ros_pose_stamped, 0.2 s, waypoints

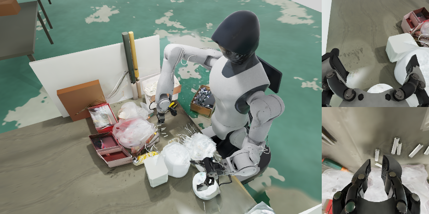R 412 -192 34, 11 -1 -99, 10 99 0, 21. L 457 347 294, 92 -25 -30, -26 -97 0, 121. Camera 718 625 1186, -24 -62 -74, -93 38 -2
right_pose: {position: {x: 0.4121, y: -0.1918, z: 0.0337}, orientation: {x: 0.052, y: 0.997, z: -0.003, w: 0.054}}
right_gripper: {position: 0.0214}
left_pose: {position: {x: 0.4566, y: 0.3466, z: 0.2944}, orientation: {x: 0.798, y: -0.108, z: 0.587, w: 0.077}}
left_gripper: {position: 0.1206}

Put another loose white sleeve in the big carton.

right_pose: {position: {x: 0.4125, y: -0.1908, z: 0.0276}, orientation: {x: 0.052, y: 0.997, z: -0.002, w: 0.054}}
right_gripper: {position: 0.0220}
